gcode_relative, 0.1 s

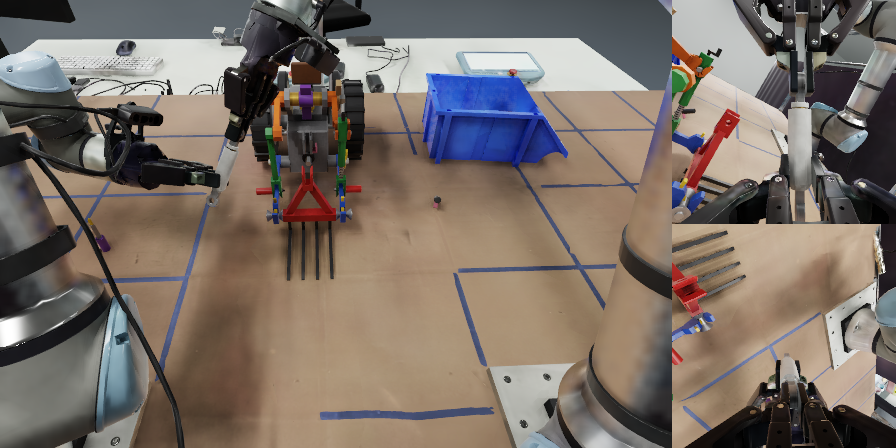R 388 116 253, -39 42 -82, -81 28 52, 10. L 361 153 187, -33 -94 2, -79 29 54, 21. Camera -127 -1 562, 71 -5 -70, -5 -100 1

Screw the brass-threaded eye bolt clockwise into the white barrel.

T1 G91 G1 X-0.4 Y0.2 Z0.1 A-0.2 B0.0 C0.1 S24.5
T2 G91 G1 X0.0 Y0.0 Z0.0 A0.0 B0.0 C0.0 S0.4
